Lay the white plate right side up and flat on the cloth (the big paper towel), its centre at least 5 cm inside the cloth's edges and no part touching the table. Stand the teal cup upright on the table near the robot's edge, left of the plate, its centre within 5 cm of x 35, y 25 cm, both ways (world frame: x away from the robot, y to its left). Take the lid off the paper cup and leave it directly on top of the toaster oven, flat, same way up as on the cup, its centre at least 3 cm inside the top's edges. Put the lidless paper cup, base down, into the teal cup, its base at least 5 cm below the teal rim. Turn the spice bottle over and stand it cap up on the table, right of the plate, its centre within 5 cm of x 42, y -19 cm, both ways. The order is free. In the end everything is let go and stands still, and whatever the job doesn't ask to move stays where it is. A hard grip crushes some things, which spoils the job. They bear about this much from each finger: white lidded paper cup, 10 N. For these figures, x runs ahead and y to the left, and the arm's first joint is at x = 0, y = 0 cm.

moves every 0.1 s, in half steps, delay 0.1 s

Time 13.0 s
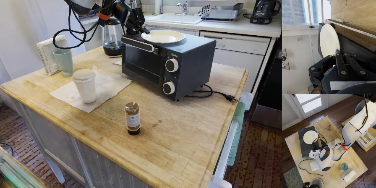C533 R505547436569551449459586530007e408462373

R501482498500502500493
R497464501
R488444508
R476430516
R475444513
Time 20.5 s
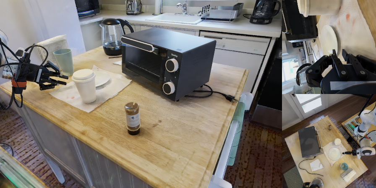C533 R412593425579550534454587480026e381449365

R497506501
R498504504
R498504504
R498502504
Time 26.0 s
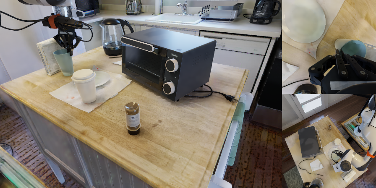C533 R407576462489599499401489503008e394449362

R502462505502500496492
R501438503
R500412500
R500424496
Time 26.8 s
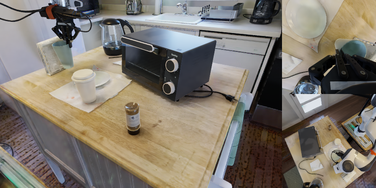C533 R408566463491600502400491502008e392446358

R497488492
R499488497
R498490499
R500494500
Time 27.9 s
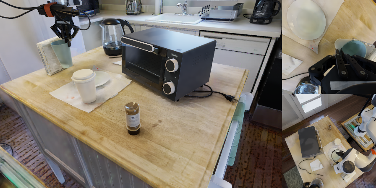C533 R408564461491600500400491504008e391445355

R505488365502482501492
R478492347502476501492
R450492346506476502492
R408498372507474503492
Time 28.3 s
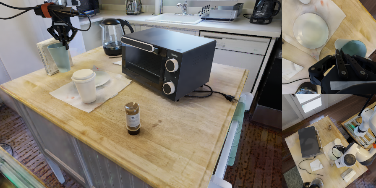C533 R409564447491600496400491496008e388441347

R381504396510474502492
R363512433510476502492
R355516463510478502492
R389522486510484502492
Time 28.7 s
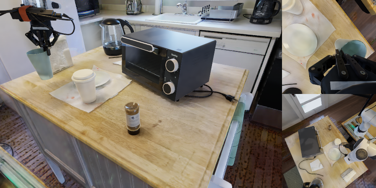C533 R389565431491599494402491482008e380437335

R422528500510492502492
R461542505507498503492
R484554506507500503492
R492558509507502505492
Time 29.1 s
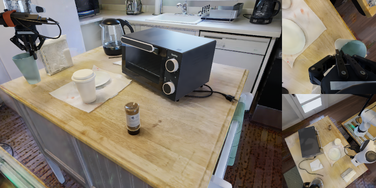C533 R380569430493600495403492477008e378437334

R493556510505502504492
R495540511505502504492
R495524513506502502492
R497512512506502502519
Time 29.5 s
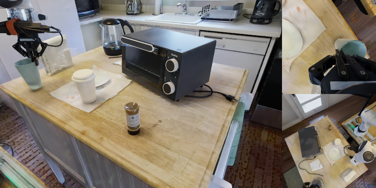C533 R380575430492600495403491477008e380438338

R497506512506502502519
R497504512506502502518
R497504512506502502509
R496506509
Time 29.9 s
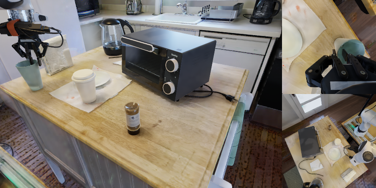C533 R380575431492600496403491477027e380438339

R496506505
R496506500
R496504498
hold
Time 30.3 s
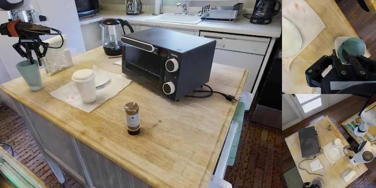C533 R380576431491600497403490478026e380438339

hold
hold
hold
hold
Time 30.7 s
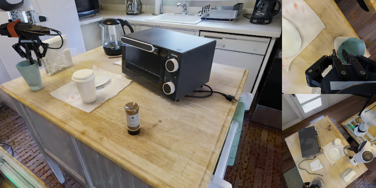C533 R379576431490600497403490478026e380438339

hold
hold
hold
R504472500
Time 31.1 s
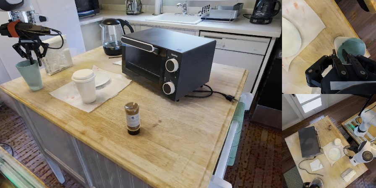C533 R380576431490599498403490478026e380438338

R506446500
R512422498
R517406496500504500500
R549410482499514497540
R579420466499522497540
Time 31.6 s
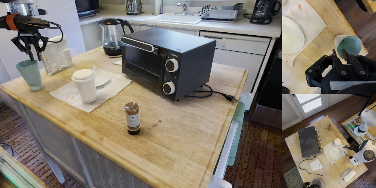C533 R382566432490600500403491479029e379437333

R622440447498538495540
R653456432496550494540
R668472421495562491539
R675480415494566489529
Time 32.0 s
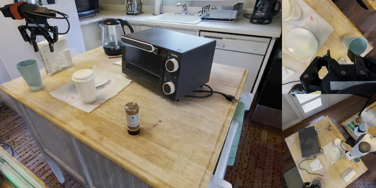C533 R402559427491600503400491500068e378436325

R675488415492568488520
R673494415492568488510
R669500419491564490500
R665506424491558490500
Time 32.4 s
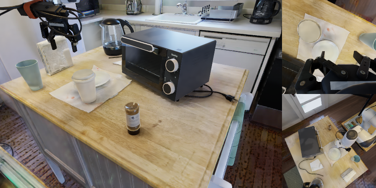C533 R428559415495600503406494533088e379436322

R636514440491546490500
R611520458492534492500
R571518480492522492500
R544512495493512495500
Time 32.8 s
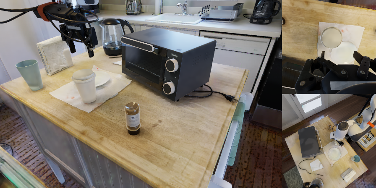C533 R444561406498600503413497550088e381436323

R527504503493508495500
R522500505493506495500
R521498502493504495500
R519498501493504495500
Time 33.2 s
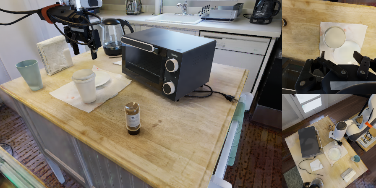C533 R446561407498600502414497552088e383436324

R515498500495502496500
R509500499
R505500498
hold
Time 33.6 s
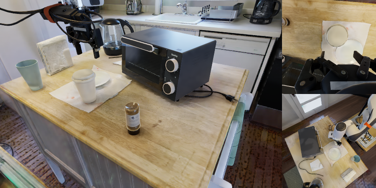C533 R448561407500600501415500553088e384436325

hold
R497498497
R497498497
R497498497
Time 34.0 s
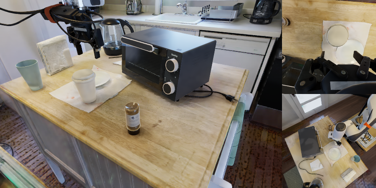C533 R448561407500600500415500553088e384436326

R496498498
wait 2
R499524497
R497550497
R497574497
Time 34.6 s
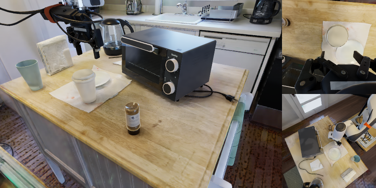C533 R448562407500600499415500553088e385436327

R499594497
R497592492
R494582489
R491560481
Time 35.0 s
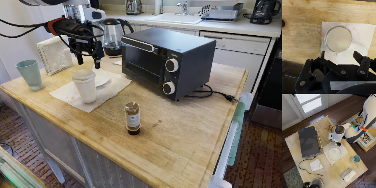C533 R447574405499600498415500552088e389437331

R488540477
R493522482
R497510488504502495500
R499504493504502495482
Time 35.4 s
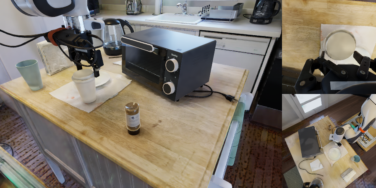C533 R445579403498600498415500552088e390438333

R500502494506502496482
R500502496506502496485
R500502496505500498485
R498490495503500497485
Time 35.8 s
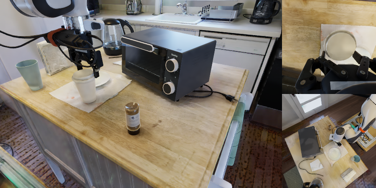C533 R445579403499600499415500553085e390437333

R498476495
R500458496
R500442496
R497432492
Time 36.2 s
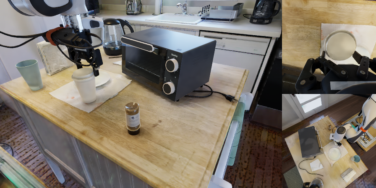C533 R446576404501600501415500553085e388437330

R495428491
R496444494
R495462496
R496480498
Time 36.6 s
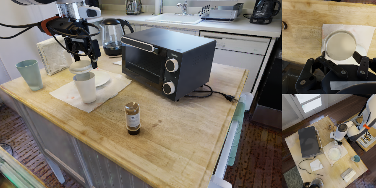C533 R446568403502600501415501553085e384436326

R496490498
R496494498
R496494498
R497492501
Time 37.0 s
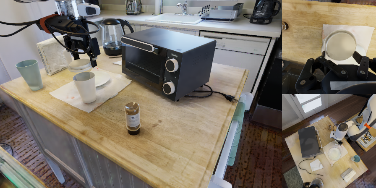C533 R445568402501600500415501553085e383436325

R500492504
R500494504
R498498504
R497500503
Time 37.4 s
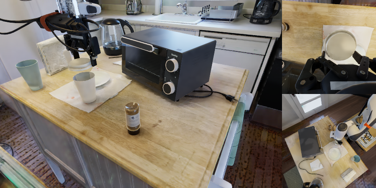C533 R446566402501600500415501553085e383436325

R497502503
hold
hold
hold
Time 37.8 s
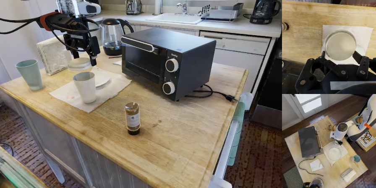C533 R445566403501600500415501553085e383436324

hold
R514480513502502501490
R531458524
R562430548502508501490
R589412568500510500490
R611408586499514502490
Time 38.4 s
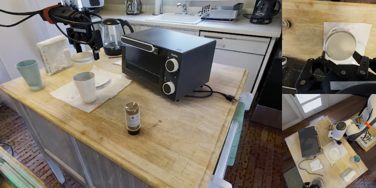C533 R451557407501600501416500555085e385436326

R626418597499516502490
R638438606497520503490
R646454612497522503490
R650472618496524505490
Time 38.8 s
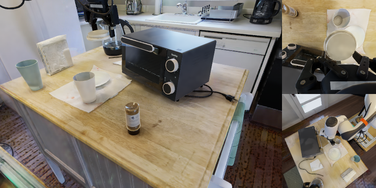C533 R466544418501600502419500559085e390438332

R655482622496524505490
R660498626496522505490
R663512628497522503490
R655532622497520503490
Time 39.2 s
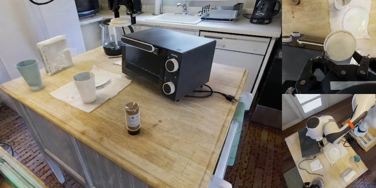C533 R488537435501600502425500567085e406447349

R648546617497518503490
R615558592497516503490
R588564570497512501490
R556572543499510502490
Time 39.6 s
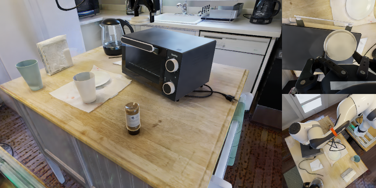C533 R504542448500600500429500570085e419460362

R535574526499508502490
R521566511499508502490
R517556507500508500490
R517540505503508499490
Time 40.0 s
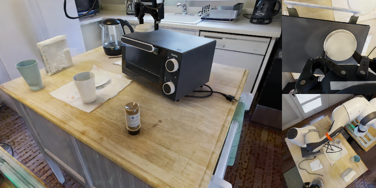C533 R507550451499600499429500571085e423466367

R517530507503508497490
R517524505503508497514
R516522504503508499500
R516522504503508499500
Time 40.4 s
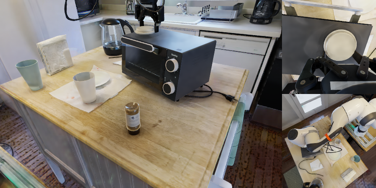C533 R507551451499600499429500571088e423467367

R516522504503508499500
R514520504503506499500
R509516504
R505508504
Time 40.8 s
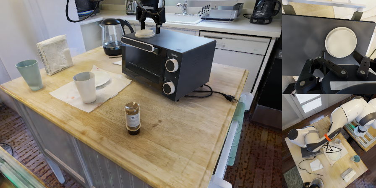C533 R509553451500600499431500573088e424468368

R500500504
R498496504
R497496503
R497498501
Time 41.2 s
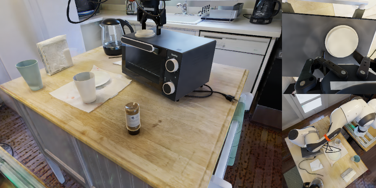C533 R509553452500600500432500573088e425468368

hold
hold
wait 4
R502474501
R507450505
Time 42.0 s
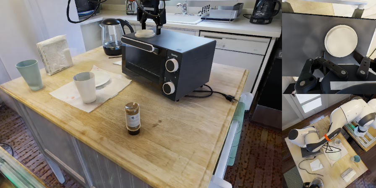C533 R509553452500600500432500573088e425468368

R501432498497496501500
R494428489497494503500
R468430447490480509484
R444432411486468513484
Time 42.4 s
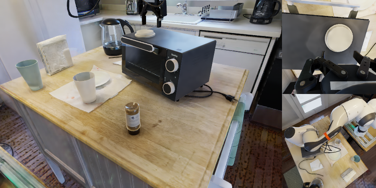C533 R509544452499600500431500572085e424467367

R421440369477452518487
R404450338472442521500
R396474315464432519500
R392496304460424518500
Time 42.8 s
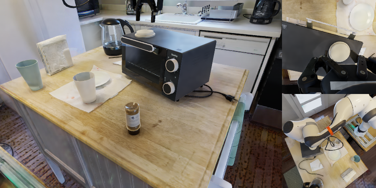C533 R500536435491599487415499553072e420459361

R395524301454420515500
R398544300453418513500
R409564303451416508500
R419576307451416503500
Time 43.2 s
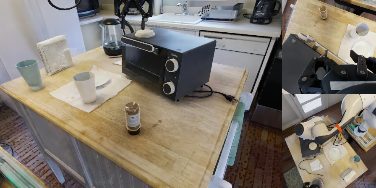C533 R488542409493592461401499517072e411450353

R434590318455416498500
R446600325458418495500
R463608335465424492500
R477610343469430491500
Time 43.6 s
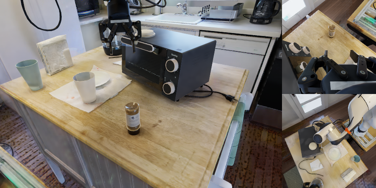C533 R482557384513579440402500479072e405444347

R493596369477442492500
R502578392485456494500
R503542432493472495500
R503514462500484496500
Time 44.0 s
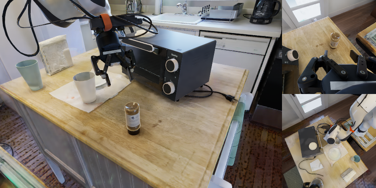C533 R482572367529571436410498457072e403443345

R502496486503490497500
R502488494504494495500
R502486494504494495500
R500488494504494495500
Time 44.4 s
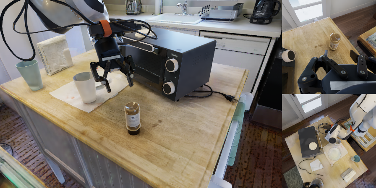C533 R482573367531570436411498455072e403443344

R499490493503496497500
R497494492
R497496497
hold
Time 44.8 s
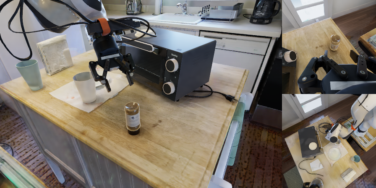C533 R482572365533571438412500453072e401442342

hold
R501502503
R501502503
hold
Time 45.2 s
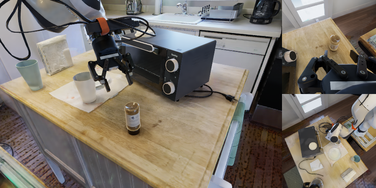C533 R482571365533571438412500453072e401442341

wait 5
R513522486
R521540470
R533564453
R538580440
